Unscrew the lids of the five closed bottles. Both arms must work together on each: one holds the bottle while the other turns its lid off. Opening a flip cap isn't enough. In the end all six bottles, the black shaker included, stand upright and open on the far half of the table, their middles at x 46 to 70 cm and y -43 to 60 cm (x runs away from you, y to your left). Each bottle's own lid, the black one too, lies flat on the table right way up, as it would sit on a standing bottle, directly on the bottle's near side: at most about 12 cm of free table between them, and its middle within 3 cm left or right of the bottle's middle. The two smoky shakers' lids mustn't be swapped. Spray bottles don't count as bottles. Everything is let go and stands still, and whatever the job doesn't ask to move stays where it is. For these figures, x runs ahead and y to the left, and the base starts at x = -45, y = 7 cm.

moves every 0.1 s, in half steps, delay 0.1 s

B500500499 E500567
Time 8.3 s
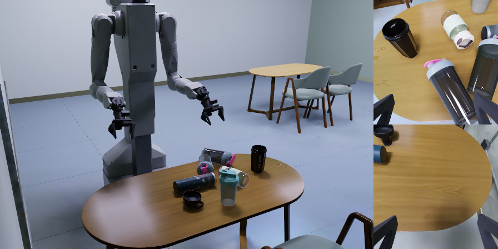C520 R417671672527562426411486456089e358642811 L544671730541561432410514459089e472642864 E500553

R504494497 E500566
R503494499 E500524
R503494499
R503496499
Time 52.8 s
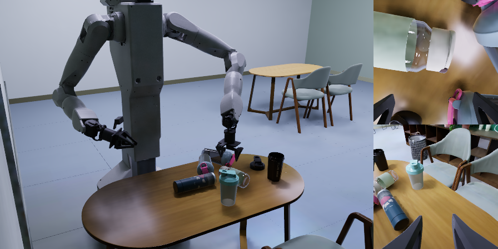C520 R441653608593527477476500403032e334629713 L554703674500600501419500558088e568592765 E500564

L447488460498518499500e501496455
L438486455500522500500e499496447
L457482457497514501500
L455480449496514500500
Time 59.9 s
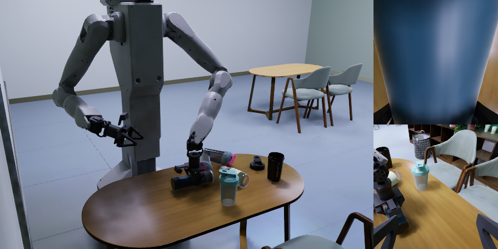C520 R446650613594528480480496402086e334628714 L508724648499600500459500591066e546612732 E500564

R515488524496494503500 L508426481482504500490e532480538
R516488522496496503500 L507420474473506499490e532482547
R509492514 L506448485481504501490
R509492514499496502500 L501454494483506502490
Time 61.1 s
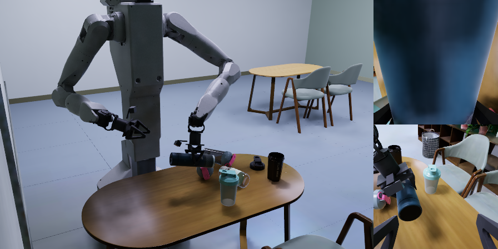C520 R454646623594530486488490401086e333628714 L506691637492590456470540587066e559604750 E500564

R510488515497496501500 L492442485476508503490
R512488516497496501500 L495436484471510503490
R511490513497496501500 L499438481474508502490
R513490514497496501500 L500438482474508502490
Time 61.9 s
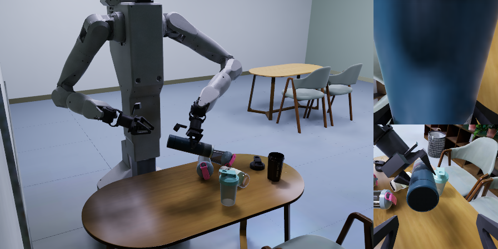C520 R458643629594531490494486401086e333628714 L503669629482569430476566571066e562601760 E500564

R508492506 L500456487484506500490
R506492506497498501500 L502462488486504501490
R504492505 L499464488486504501490
R503492504 L500474491491502500490
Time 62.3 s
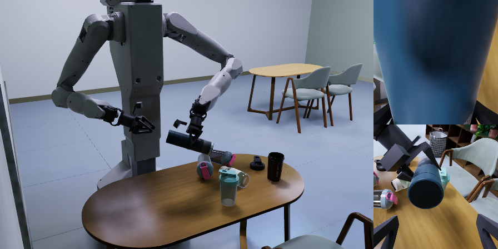C520 R460643630594532491495485401086e333628713 L503664628478562425478572566066e563599761 E500564

R503492504 L499476493493502501490
R503494504 L500474491491502500490
R503494504 L499470488488502501490
R503494504500498500500 L501470489488502501490
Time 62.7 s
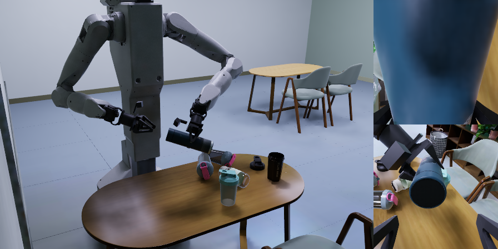C520 R460642631594532491496484401086e333628713 L502661627477559422478575563066e563599762 E500564

R503496504 L502474492491502500490
R502496501 L500480496494502499490
R502496501 L501482494
R502494501 L501484494
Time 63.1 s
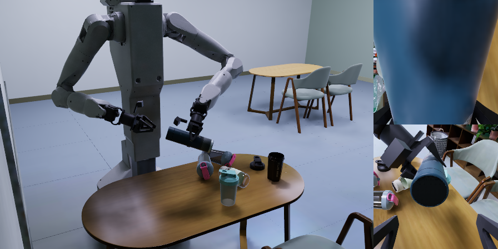C520 R461642631594532491496484401086e333628713 L502659626476557421479576561066e564599762 E500564

R502494501 L501484494
L501484494
L501484494
L502486496
L501490498
L501492498
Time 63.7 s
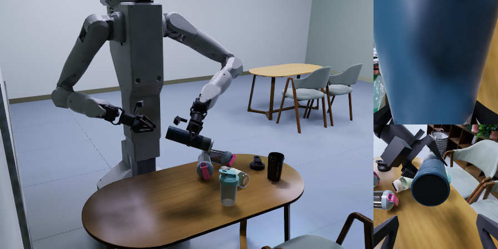C520 R461642631595532491496484401086e333628713 L502658626476555420479577560066e564599762 E500564

L501494498
L501494498
L501496498
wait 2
R504498500
R510500503
R523504503
R533506502
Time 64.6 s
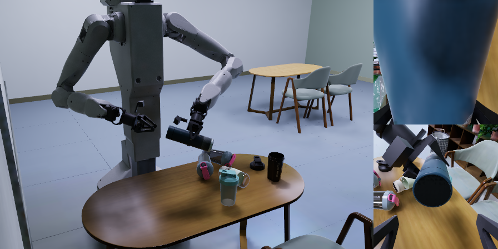C520 R462642632595532492497484401086e334628712 L502658626476555420479578560066e564599762 E500564

R545506501
R547506500
R547506498 L500496500
R543506496 L500496500
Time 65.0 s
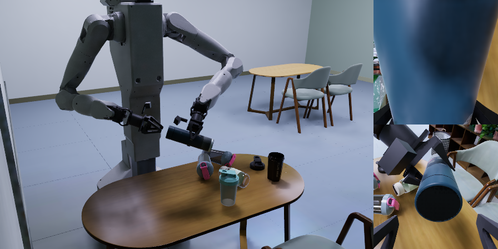C520 R471644633595532493498484401086e340631711 L502658626476555420479578560066e564599762 E500564

R539508491 L500496500
R539506491
R532504492
R526502494
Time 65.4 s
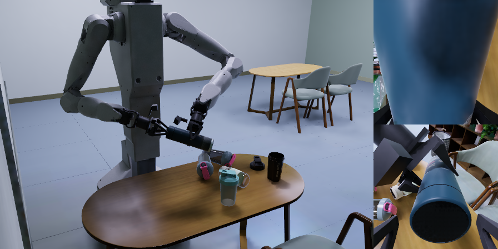C520 R478647633595532493498484401086e346634709 L502658626476555420479578560066e564599762 E500564

R514502494
R509500496
R504498497
R502496496
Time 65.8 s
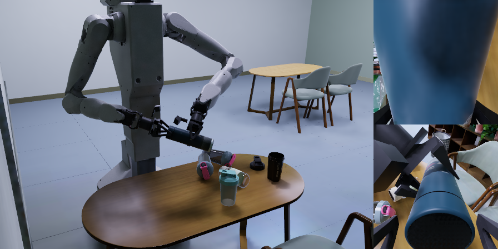C520 R481647632595531492497484401086e349635708 L502658626476555420479578560066e564599762 E500564

R501498498498500499460
R501496498498500499460
R501498498500500500460
R500496500500500500460
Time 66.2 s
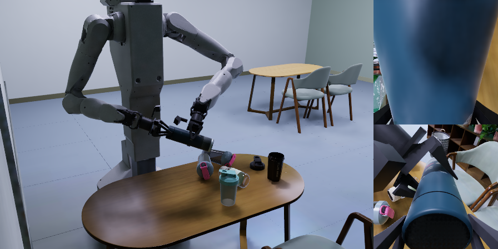C520 R481648632595531492497484401065e349635708 L502658626476555420479578560066e564599762 E500564

R500496500500500500460
R500496500501500498460
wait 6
R500498500477492501490
R500496500455486503490
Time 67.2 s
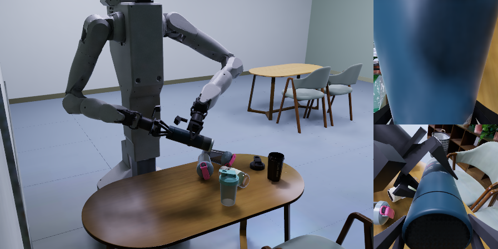C520 R481648632595531492497482402065e348634707 L503658626477555420480578559066e564599763 E500564

R499496502424474507490
R497496501401468511490
R496496500392464510490 L500498500
R495496497402466509490 L500496500
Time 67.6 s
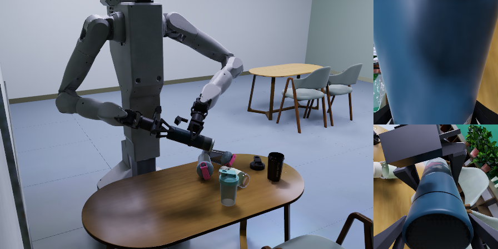C520 R482648632595530491515432429065e341631699 L503658626477555420479577560066e564598763 E500564

R496494495438478505490 L501496498
R496494495443480506490 L503498499
R499494497452486504490 L504498500
R498494499443480506490 L506500501
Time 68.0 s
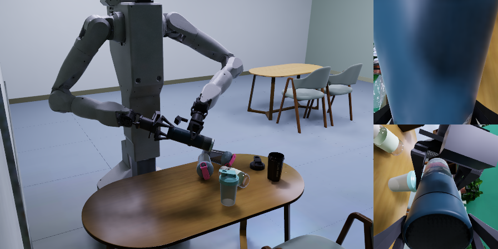C520 R481648632595530491527407474065e336627690 L503658626476555420479578560065e564598763 E500564

R498494499452484504490 L504500500
R497494496443480506490 L506500501
R499496497452484504490 L504498500
R499494497443480506490 L506500501
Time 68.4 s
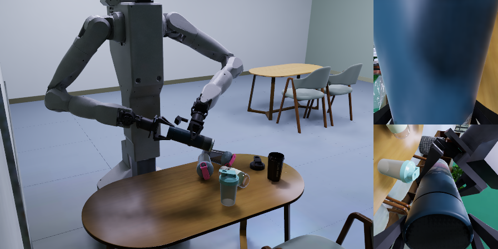C520 R481648632595530492531406514065e333624684 L503658626476555420479578560065e564598763 E500564

R499492497452484504490 L506500501
R497494496443480506490 L506500501
R497494496452486504490
R497494496441480505490
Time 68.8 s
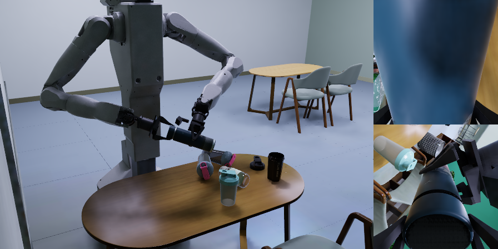C520 R482648632595530492530420552065e330620678 L504659626477555420479577560065e564598763 E500564

R497492496452484504490 L500496500
R497492496457484504490
R500492496452484504490 L501496498
R496492495467490503490
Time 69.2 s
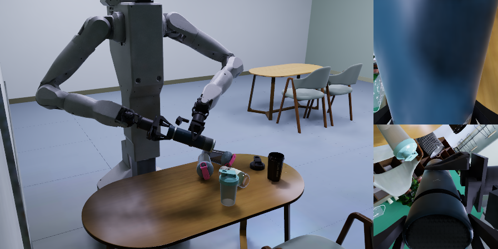C520 R481648632595531493524444579065e328616672 L504659626477555420479577560065e564598763 E500564

R492488498491496500490
R482490500
R475488500
R463482501 L504496500
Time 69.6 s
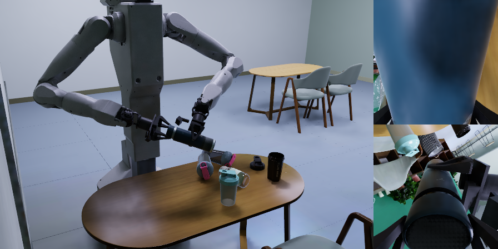C520 R480648632595531493521452585065e326613669 L504658626476555420479578560065e564598763 E500564

R459478501 L507494499
R456470501 L514492499
R459468505 L519490499
R466470504 L521490500
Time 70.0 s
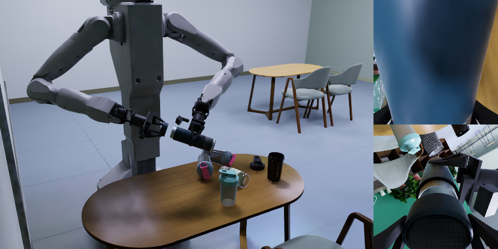C520 R472643632595531493522452585065e319608668 L504657625476555420479578559065e564598763 E500564

R471476503 L521492502
R478478502 L517494502
R482480504 L512494502
R485482503 L511494501
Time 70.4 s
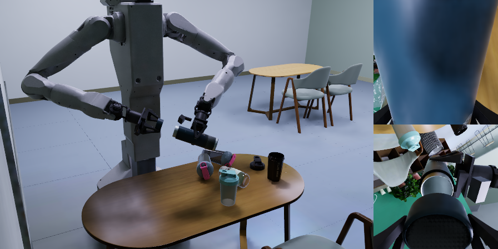C520 R467639633595531493522453585065e314602668 L507656625476555420479578559065e565596763 E500564

R486484501 L511494501
R488486501 L511496501
R490486502 L511496501
R488486501 L511496501
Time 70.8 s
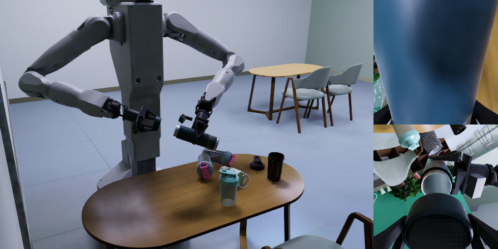C520 R465638633595531493522453585065e311599667 L508655625476554420479578559065e566596764 E500564

R490486502 L511496501
R494490499 L508498502
R499492502 L505498503
R500494500 L504500502
